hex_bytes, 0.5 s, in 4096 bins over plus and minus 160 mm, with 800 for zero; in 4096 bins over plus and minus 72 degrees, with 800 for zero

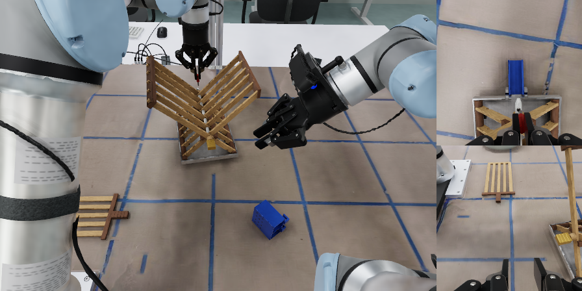R 96 398 410, -71 70 0, 0 0 100, 30. L -61 470 774, 0 100 0, 98 0 18, 9. Camera 630, 1 72 70, 100 -1 0

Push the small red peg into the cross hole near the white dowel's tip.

8007FC803800800800A967FF80480E800800800FFF
